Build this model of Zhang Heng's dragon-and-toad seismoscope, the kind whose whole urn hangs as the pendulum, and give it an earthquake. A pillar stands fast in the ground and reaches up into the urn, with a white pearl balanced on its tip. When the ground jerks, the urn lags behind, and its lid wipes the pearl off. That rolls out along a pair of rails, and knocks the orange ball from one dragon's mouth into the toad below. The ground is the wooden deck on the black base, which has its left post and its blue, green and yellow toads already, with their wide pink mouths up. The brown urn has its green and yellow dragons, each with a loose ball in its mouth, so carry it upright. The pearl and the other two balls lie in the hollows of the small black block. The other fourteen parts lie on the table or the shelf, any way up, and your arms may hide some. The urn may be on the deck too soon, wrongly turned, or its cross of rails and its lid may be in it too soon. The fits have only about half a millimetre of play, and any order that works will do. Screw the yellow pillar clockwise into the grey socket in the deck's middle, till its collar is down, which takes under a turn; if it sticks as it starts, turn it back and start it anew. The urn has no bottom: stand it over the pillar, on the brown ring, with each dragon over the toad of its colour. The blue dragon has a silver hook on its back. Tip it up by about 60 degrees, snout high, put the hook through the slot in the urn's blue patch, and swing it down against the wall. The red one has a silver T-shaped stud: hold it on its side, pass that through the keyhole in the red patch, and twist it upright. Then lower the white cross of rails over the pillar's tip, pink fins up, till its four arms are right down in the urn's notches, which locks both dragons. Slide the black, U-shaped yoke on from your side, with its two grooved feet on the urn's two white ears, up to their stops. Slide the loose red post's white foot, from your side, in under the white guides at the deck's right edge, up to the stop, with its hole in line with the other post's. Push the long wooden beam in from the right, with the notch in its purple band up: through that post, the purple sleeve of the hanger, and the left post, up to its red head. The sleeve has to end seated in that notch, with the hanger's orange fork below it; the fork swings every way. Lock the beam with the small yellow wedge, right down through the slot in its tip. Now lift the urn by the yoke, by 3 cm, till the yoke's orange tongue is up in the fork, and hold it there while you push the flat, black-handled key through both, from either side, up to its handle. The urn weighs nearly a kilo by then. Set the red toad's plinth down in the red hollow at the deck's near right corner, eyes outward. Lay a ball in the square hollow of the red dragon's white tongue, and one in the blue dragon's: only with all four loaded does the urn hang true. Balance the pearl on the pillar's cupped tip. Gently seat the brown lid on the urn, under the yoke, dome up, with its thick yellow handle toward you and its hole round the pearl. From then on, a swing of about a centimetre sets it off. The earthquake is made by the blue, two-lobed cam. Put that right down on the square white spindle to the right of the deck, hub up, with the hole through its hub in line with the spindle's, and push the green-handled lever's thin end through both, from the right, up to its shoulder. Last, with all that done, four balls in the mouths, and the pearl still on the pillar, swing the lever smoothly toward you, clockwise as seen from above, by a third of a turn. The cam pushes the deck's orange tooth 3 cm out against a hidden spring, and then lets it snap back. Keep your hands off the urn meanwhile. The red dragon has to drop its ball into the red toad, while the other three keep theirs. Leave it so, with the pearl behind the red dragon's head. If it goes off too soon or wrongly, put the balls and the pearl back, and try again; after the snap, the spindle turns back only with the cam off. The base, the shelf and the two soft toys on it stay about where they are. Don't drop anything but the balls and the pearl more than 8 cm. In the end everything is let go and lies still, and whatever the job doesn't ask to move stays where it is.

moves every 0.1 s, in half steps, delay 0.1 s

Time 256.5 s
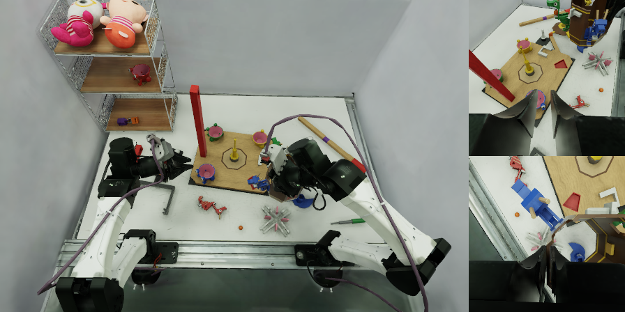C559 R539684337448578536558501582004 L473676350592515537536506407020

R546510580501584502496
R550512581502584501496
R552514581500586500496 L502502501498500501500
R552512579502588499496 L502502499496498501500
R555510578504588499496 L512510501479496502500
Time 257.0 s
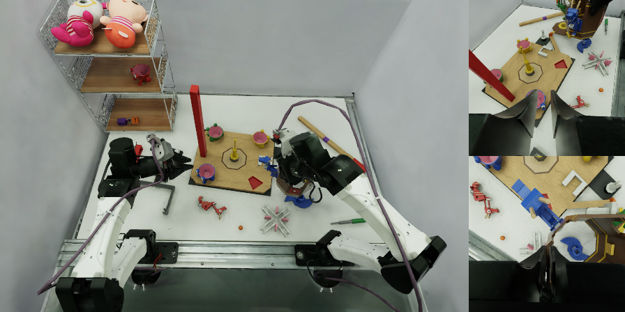C559 R546686348470579554588502547004 L473676350592515537536506407020

R557504576506590500496 L522518504464494502500
R562500576508590500496 L540528507440492508512
R569500573507590498496 L554528507426490512512
R574502569507590496496 L565534506417486522509
R580506562504588493496 L569544497413484529500
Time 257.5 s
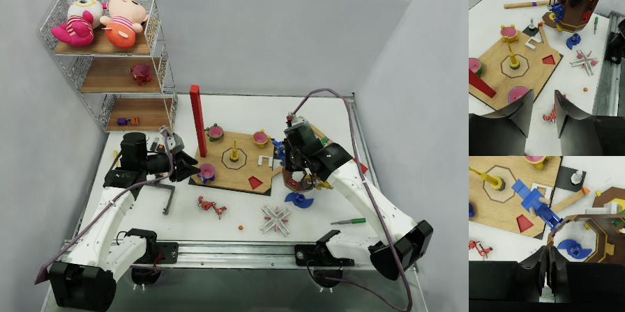C559 R553688361496579562600504501004 L482682350591530528535477409032

R585510553503588490496 L569552484416480539500
R591512544501586490496 L567550477421478544500
R595516533497586489496 L563556468429476553500
R597520523496584486496 L560558463436474559500
R598524513492584485496 L554560455447474564500
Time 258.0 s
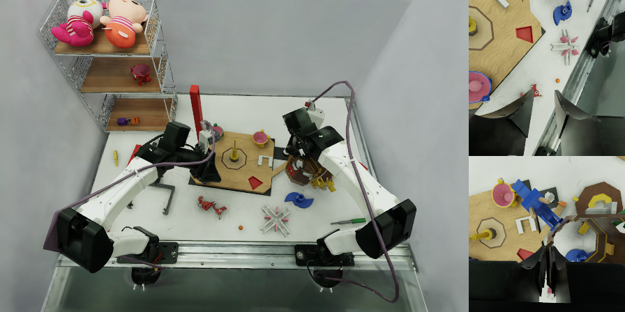C559 R562689374521578559589509456004 L497693344577563508549448430032

R598526507490582483496 L550558450454474568500
R600528499488580484496 L542558445465474571500
R602528491488580482496 L537558442473476573500
R600526483486578482496 L530558438485476577500
R598524476485576481496 L523556434494478579500
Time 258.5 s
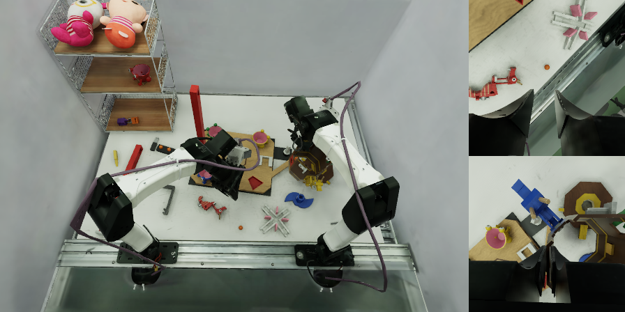C559 R572693382542579544562511422004 L509706331545589493573459445032

R592522468483572481496 L521556433506480574500
R588520460481568480496 L520554437515484571500
R582518452479562479496 L514554450520488555500
R577514447477556479496 L512554466521492543500
R570510445475542478496 L500542485517492528500
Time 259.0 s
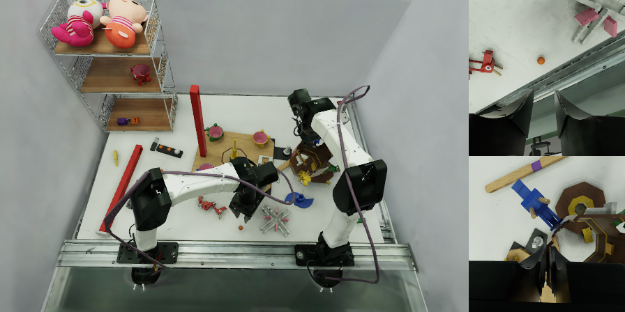C559 R579697387552581527529513405004 L516718316509599495583490445032

R562508441473532478496 L494530500514492518500
R555504439473520478496 L495512511512492510500
R549502435473512478496 L495504509509496507500
R546500434471508477496 L496504507509498507500
R545500436471506477496 L496504507507498506500
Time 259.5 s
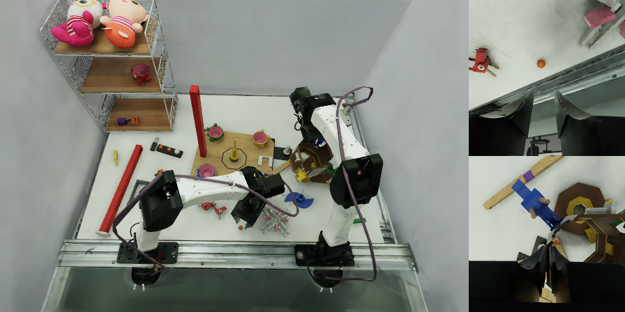C559 R582698388554581522518514403004 L515721315504600498585496447032

R545500436471506477496 L496502507507498506500
R545500438471506477496 L496504505507498506500
R542500439472504480496 L496502505507498506500
R535500443474504482496
R524502451477502487496
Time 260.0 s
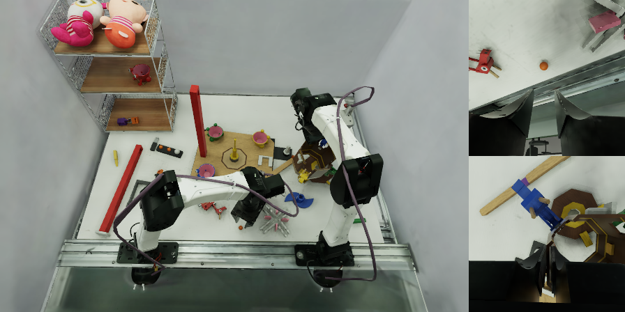C559 R585697386559578518516510402004 L515723316501600501586500448032

R516504457477500492496 L502494501
R508506463481500495496 L504494499
R504506472484498498496 L505496497
R504506480490498499496 L501500496
R501504488494498500496
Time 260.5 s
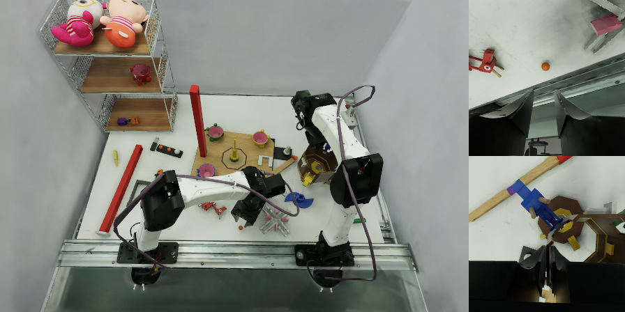C559 R587697381562577512516502401004 L515722317501600502586501448032

R500504492
R499502496
hold
hold
hold
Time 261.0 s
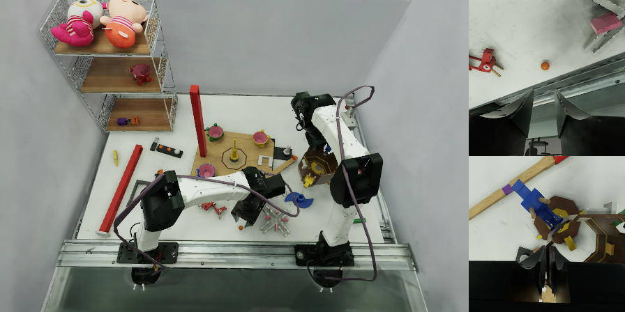C559 R587698380563577511516500401004 L515722317501600502586501448032

hold
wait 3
L502504501499500498500
L505510504
L507526504499500496500
L508544508
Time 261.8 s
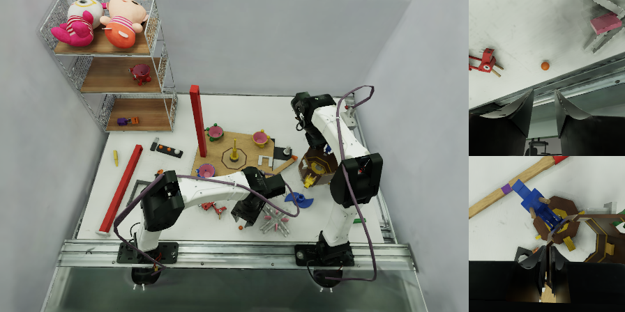C559 R587698380563577510517500401004 L515722317501600502586500448032

L504562507
L502570507
L503564505
L505552505501502498500
L507536506
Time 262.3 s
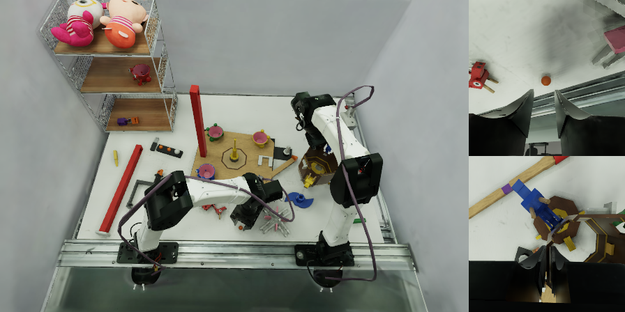C559 R587698380563577511517500401004 L514733316499600502586502448032

L505526505
L501518504
L499512502
L499508502
L498508501
